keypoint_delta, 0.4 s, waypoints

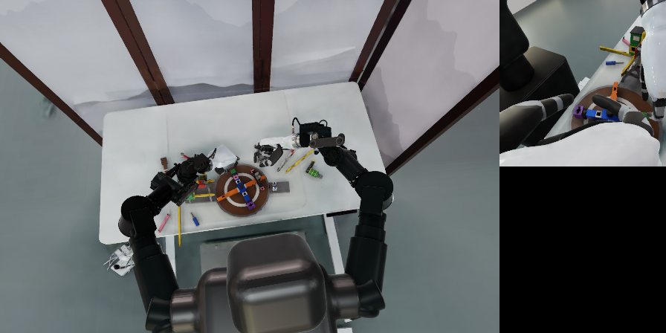R 14 1015 401, -58 43 -69, -67 24 71, 19, tips -29 133 183, -35 169 191, -34 130 137, -57 133 135, -75 133 133. L -89 1146 432, 23 95 -23, 79 -5 61, 26, tips 48 128 182, 54 170 189, 48 129 136, 70 130 131, 89 132 128. Camera 1244, -1 93 36, 100 2 0

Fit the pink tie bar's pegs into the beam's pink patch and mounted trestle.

R500500500503499497497501503t500500500i500500500 L469451483511495516536494505t500500500i500500500r500500500
